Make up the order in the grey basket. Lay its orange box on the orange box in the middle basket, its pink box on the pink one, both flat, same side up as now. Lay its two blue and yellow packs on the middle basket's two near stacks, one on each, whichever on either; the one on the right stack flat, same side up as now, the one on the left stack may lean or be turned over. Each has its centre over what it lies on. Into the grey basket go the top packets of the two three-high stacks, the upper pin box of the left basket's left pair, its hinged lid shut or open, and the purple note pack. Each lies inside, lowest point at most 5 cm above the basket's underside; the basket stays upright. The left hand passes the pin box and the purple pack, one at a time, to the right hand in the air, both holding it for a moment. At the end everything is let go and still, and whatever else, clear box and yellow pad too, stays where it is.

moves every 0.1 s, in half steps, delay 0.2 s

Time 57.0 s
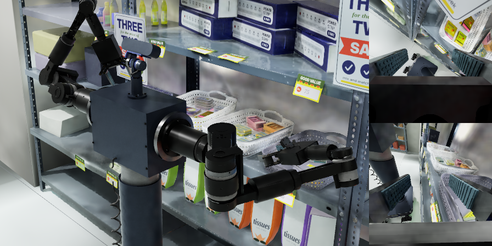C522 R570686651457539581582479554073 L437665783538592509591465481086 E500525

B497482490
B497482490
B497482489
B497482489
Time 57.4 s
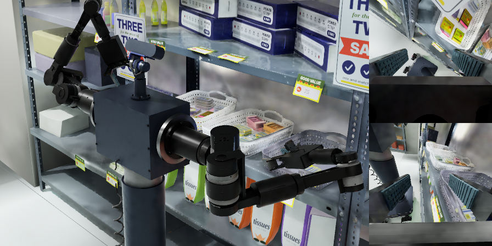C522 R573686644459539582583479552073 L443665779538592509591465479086 E500525

B498482489
B498482490
B498481490
B497481490
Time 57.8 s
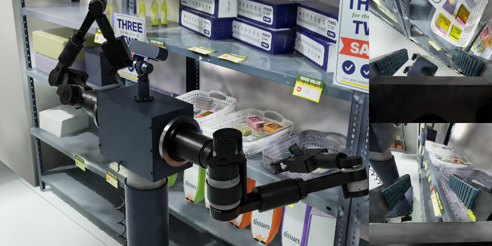C522 R576686638460539583584479550073 L448665775538592508591465477086 E500525

B497481490
B497482489
B497482489
B498482489
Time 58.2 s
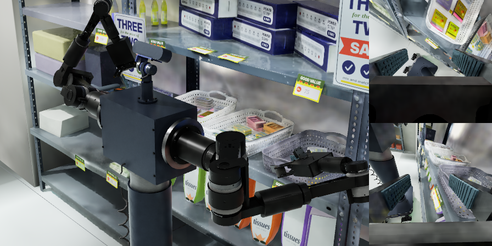C522 R578686632462539584585479549073 L453665772538592507590465475086 E500525

B498482490
B498482490
B497482490
B497482490
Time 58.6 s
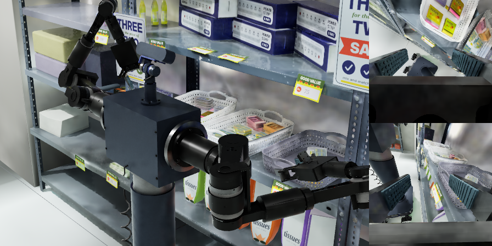C522 R581686626463539585586479547073 L458665768538592506590465473086 E500525

B497481490
B497481490
B497481489
B497482489
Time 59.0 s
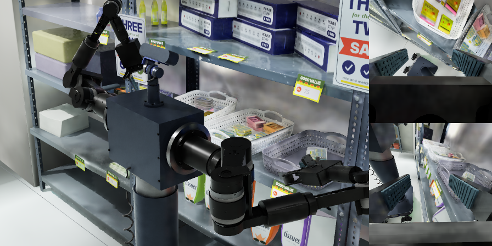C522 R583686619465539585587479545073 L463665764538592506589465472086 E500525

B498482489
B498482490
B498482490
B497482489
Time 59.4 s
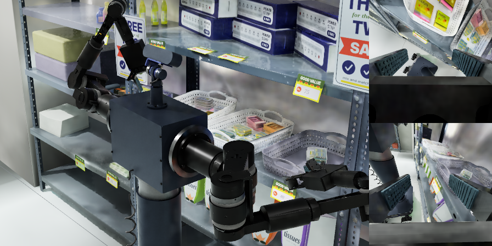C522 R585686613467539586588479543073 L468665759539592505588465470086 E500525

B497482490
B497482490
B498481490
B498481490
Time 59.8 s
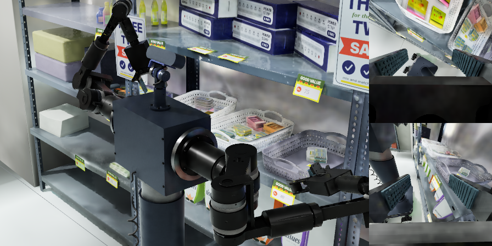C522 R587686606469539587589479541073 L473665755539592504588465468086 E500525

B498481489
B497482489
B497482489
B497482490
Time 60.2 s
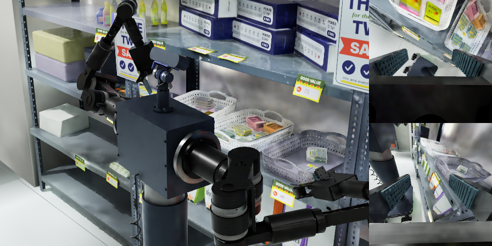C522 R589686600470539587589479540073 L478665751539592503587465466086 E500525

B498482490
B498482490
B498482490
B497481489
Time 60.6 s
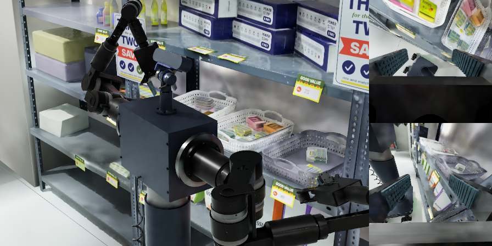C522 R590686593472539588590479538073 L483665747539592502587465465086 E500525

B497481489
B497481490
B497481490
B498482490
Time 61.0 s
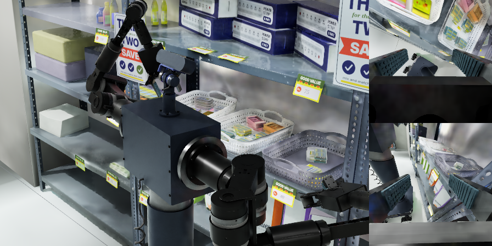C522 R592686585474539588591479536073 L488665741539592502586465463086 E500525

B498487492
B499492495
hold
hold
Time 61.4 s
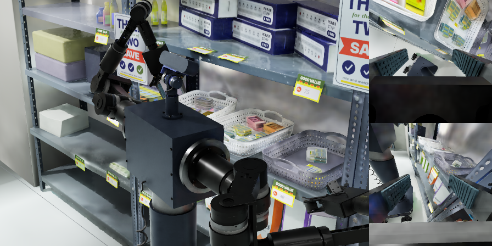C522 R593686580476539589592479534073 L492665738539592501585465461086 E500525

hold
hold
L512510512510494504500
L520520524519490507500
L535528538531482510500
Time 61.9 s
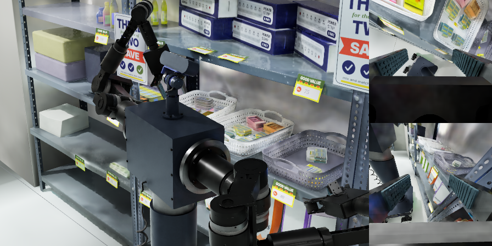C522 R593686579476539589592479534073 L493666738538592504586466462086 E500525

L545536549539476512500
L550536556548476513500
L551536562551474512500
L553532563552474511500
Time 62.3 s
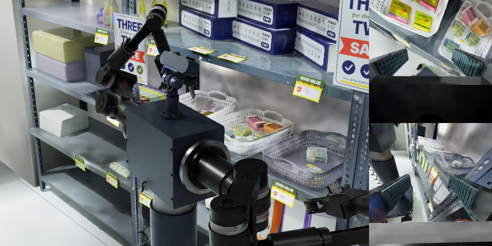C522 R593686579476539589592479534073 L502673749527589536594483471086 E500525

L553530563553476509500
L554530566555478503500
L554530568555480498500
L550530571548484494500
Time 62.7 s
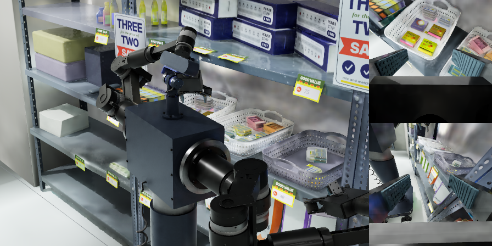C522 R593686579476539589592479534073 L512678762513572568599496486086 E500524

L545532572541486490500
L532542590528474489500
L523552608518466490500
L505548606505454496500
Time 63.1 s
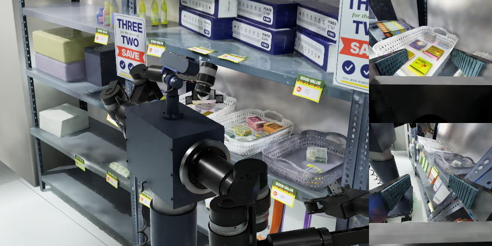C522 R593686579476539589592479534073 L524686781502542591600492502086 E500524

L491544595491444499500
L485536578486444501500
L481530566486444501500
L478524552487446502500
